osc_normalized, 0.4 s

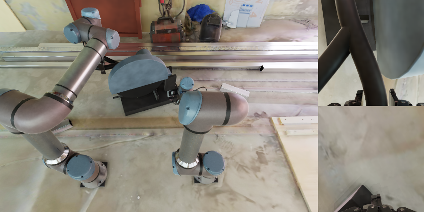R 497 -220 41, 28 3 -96, -84 49 -23, 0. L 510 255 351, -20 6 -98, -96 -20 18, 40. Camera -191 -41 1084, 52 -2 -85, -3 -100 1

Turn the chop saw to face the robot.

[0.055, -0.008, 0.000, 0.007, -0.002, -0.006, 1.00, -0.056, -0.014, 0.002, -0.007, 0.000, 0.052, 0.09]
